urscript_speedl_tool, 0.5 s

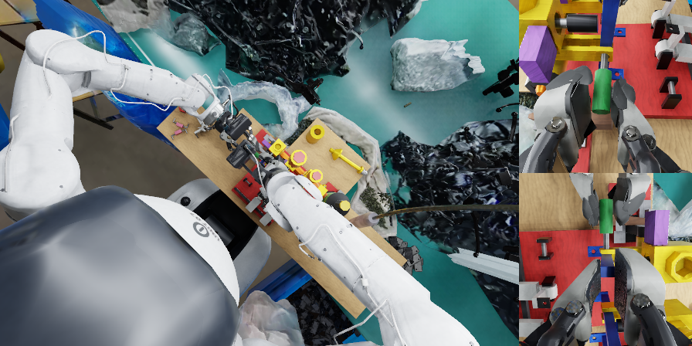R 12 778 96, -26 85 46, 68 -17 71, 10. L -15 833 133, 72 26 -64, -67 4 -74, 13. Camera 985, 0 100 8, 100 0 0

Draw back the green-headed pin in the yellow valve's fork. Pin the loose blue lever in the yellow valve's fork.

speedl(in_tool([0.001, 0.000, 0.000, 0.00, 0.00, 0.00]), a=5) # right
rq_move(255) # right
speedl(in_tool([0.002, 0.001, 0.009, 0.00, 0.00, 0.00]), a=5) # left
rq_move(255) # left
